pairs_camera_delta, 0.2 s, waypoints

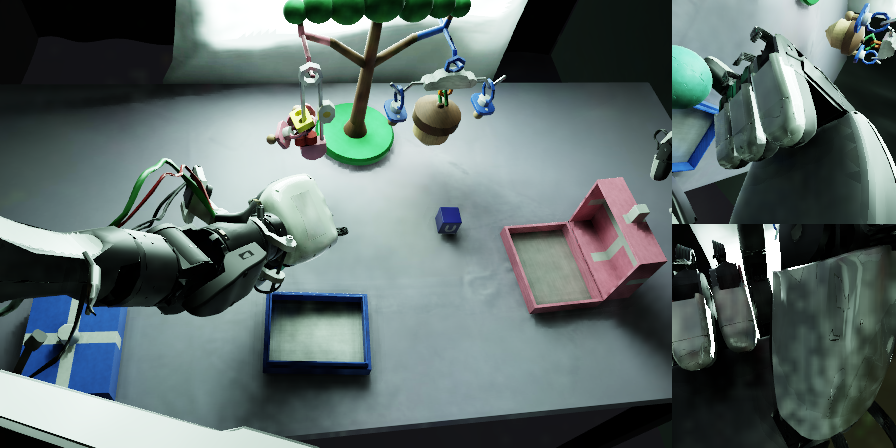R 415 -43 711, -64 50 59, 16 83 -53, 35, tips 14 102 79, 14 41 83, 21 74 13, 39 72 5, 56 71 -7. L -81 38 721, -12 53 84, 75 -50 43, 32, tips 25 -98 79, 27 -40 81, 20 -73 15, 36 -72 4, 53 -71 -8. Camera 702, 11 -55 -83

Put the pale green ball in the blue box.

R: position x=+0 y=+0 z=+0 rotation rx=+0.0 ry=-0.1 rz=+0.0 grip=-3 thumb thumb_x=+0 thumb_y=+0 thumb_z=+0 index index_x=+0 index_y=+1 index_z=+0 | L: position x=+28 y=+31 z=-15 rotation rx=-1.2 ry=+0.7 rz=+0.3 grip=-32
